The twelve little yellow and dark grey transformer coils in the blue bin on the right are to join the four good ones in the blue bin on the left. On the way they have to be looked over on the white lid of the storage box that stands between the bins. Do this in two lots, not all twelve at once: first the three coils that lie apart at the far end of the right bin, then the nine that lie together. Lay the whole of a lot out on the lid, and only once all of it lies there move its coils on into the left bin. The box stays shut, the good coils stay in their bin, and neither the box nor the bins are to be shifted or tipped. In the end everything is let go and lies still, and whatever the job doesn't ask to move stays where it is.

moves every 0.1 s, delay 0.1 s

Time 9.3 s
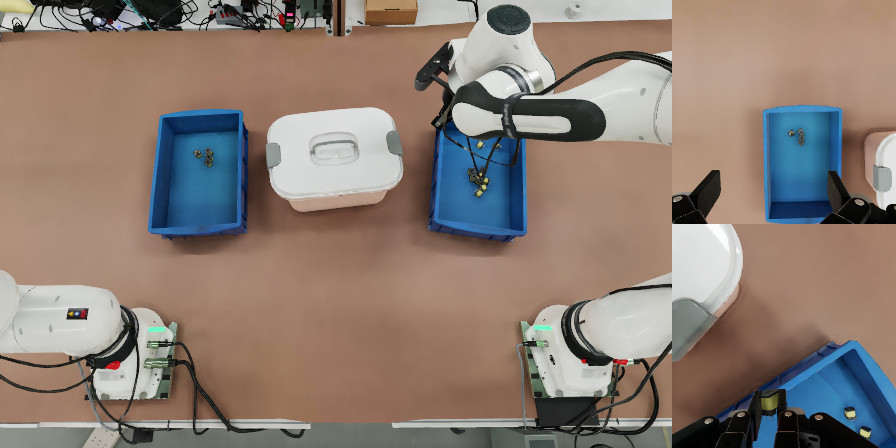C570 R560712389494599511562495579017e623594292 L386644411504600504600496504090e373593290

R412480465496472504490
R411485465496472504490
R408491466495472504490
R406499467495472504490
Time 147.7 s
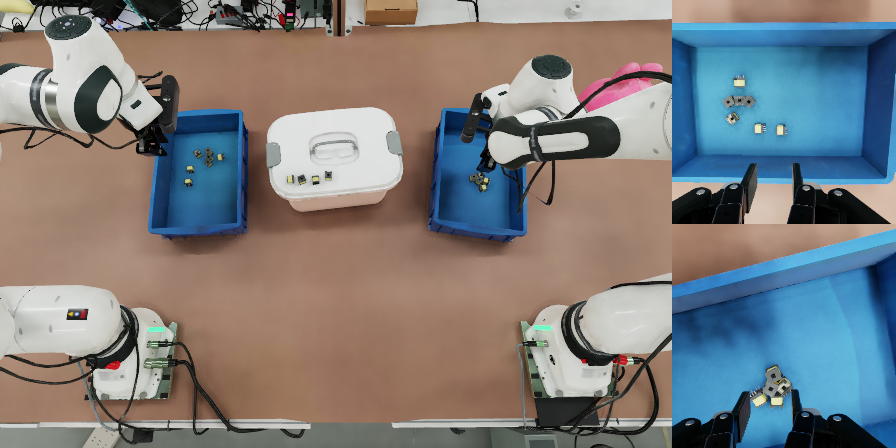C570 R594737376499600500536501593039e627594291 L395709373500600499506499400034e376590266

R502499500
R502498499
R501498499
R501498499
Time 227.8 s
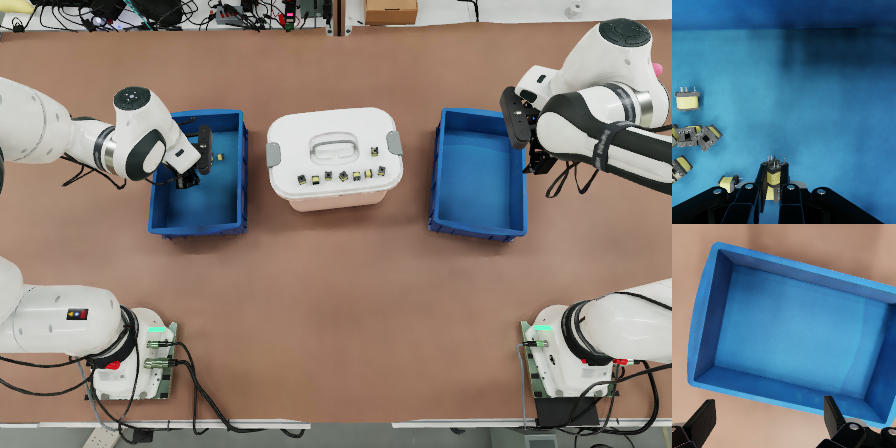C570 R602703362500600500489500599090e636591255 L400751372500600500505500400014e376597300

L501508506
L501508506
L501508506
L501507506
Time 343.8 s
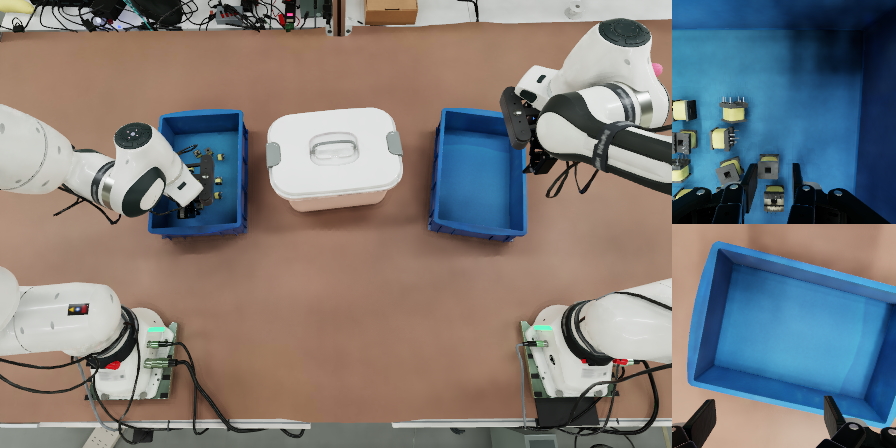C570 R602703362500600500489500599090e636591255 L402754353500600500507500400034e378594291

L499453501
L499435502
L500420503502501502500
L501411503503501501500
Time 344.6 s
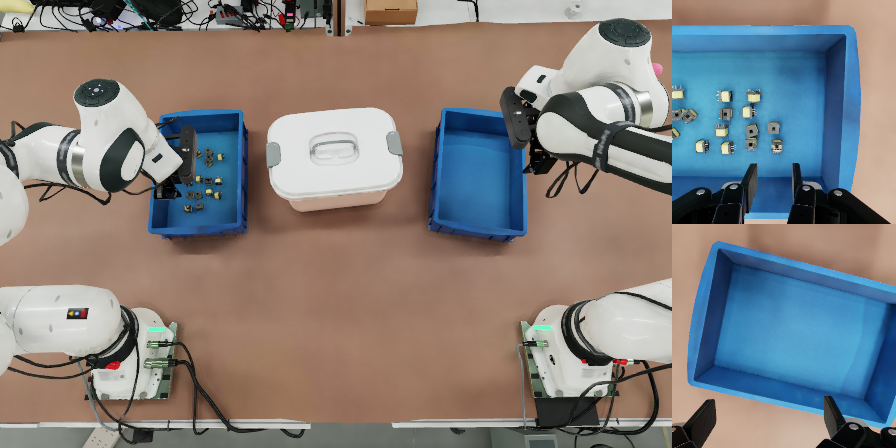C570 R602703362500600500489500599090e636591255 L401719352498600500506500400034e380592252

L503471506500500498540
L503485507499500498540
L504494507498500498528
L504497507498500498515
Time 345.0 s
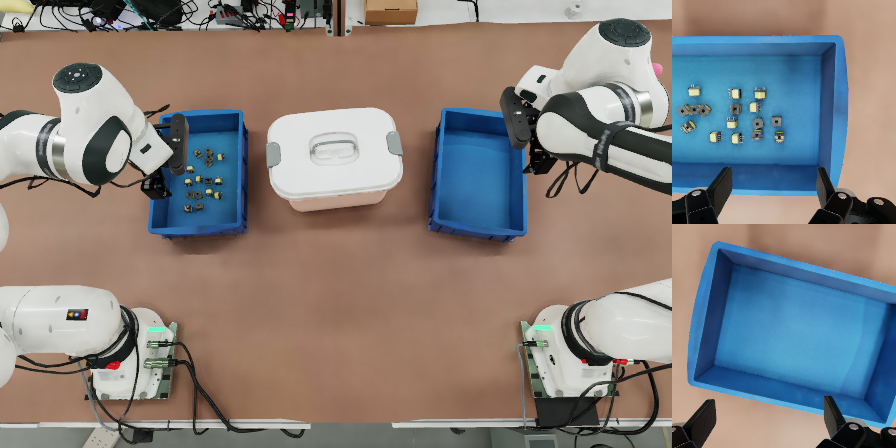C570 R602703362500600500489500599090e636591255 L401710351498600502506502400080e379595242

L504497507
L504497508
L504498507
L503500506
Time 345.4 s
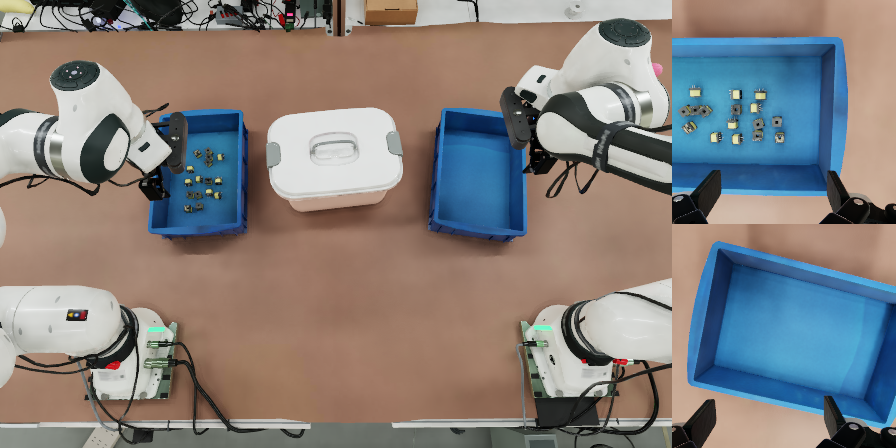C570 R602703362500600500489500599090e636591255 L401709352499600501506501400089e379595243

L502502505
L501504503
L500503502
L499502501
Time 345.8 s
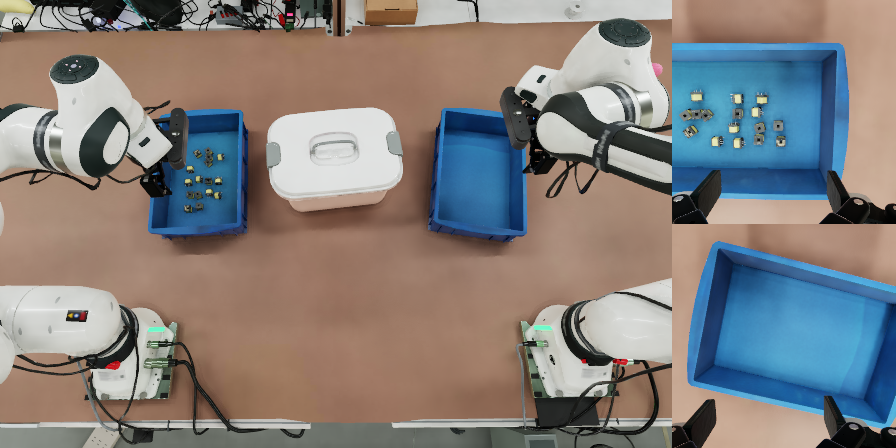C570 R602703362500600500489500599090e636591255 L402709353501600500506500400089e378594245

L498500501
L497498500
L497498500
L497498500
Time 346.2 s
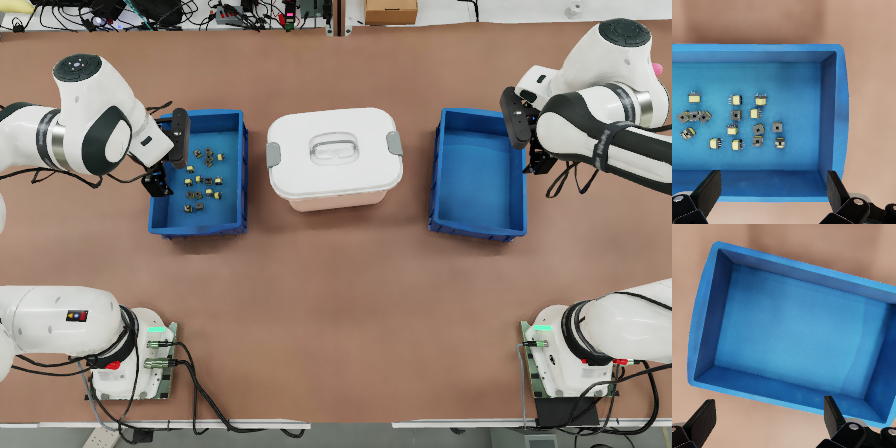C570 R602703362500600500489500599090e636591255 L403710353501600499506499400089e378593247

L498498500
L498498500
L498498500
L499498500
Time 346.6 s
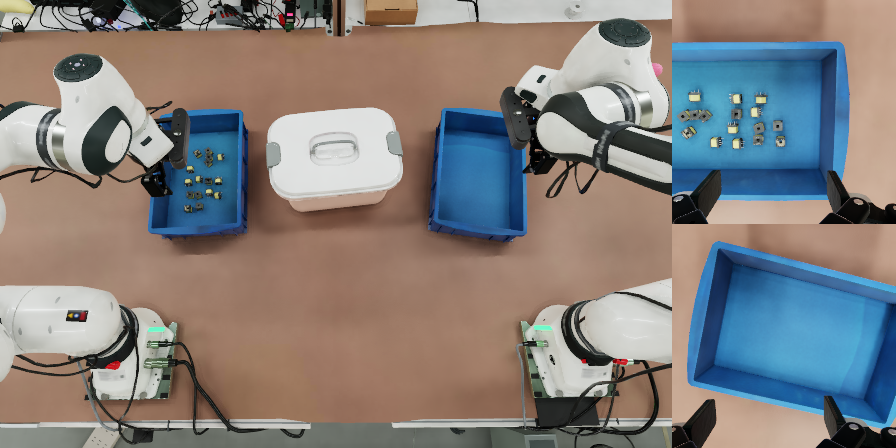C570 R602703362500600500489500599090e636591255 L402710353500600499505499400089e378593247

L499498500
L499498499
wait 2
L499500498
L499502498
L499502497
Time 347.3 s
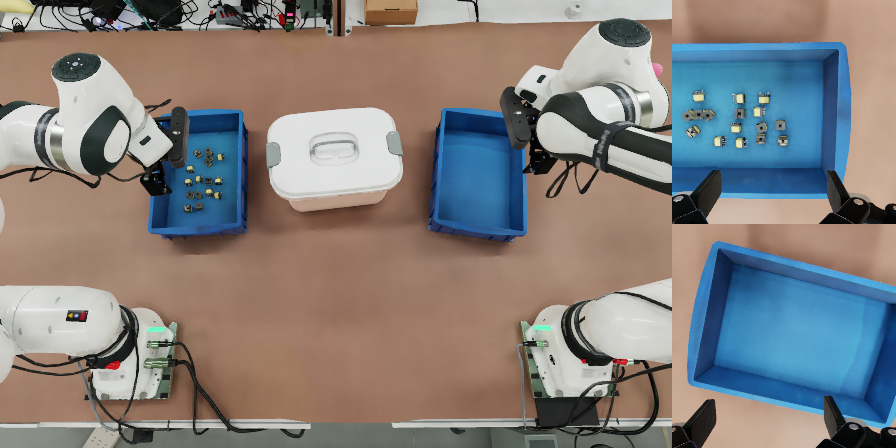C570 R602703362500600500489500599090e636591255 L402709354500600500505500400089e378594246

L499503497
L499502498
L499502498
hold
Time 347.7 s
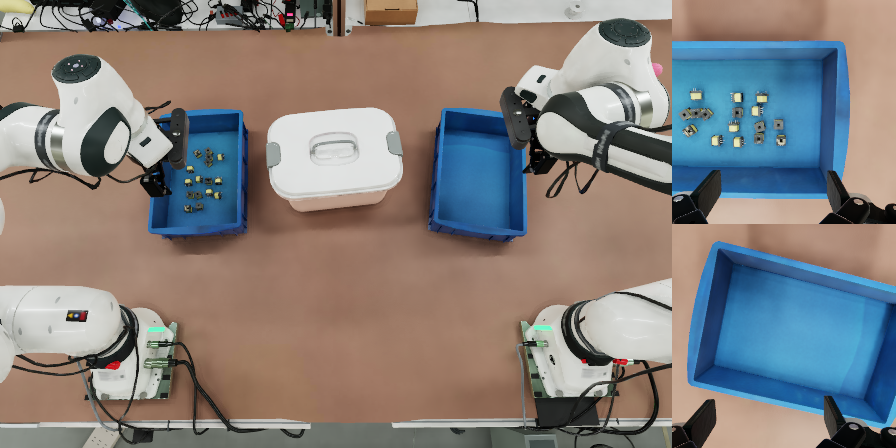C570 R602703362500600500489500599090e636591255 L402709353500600500506500400089e378594246

done
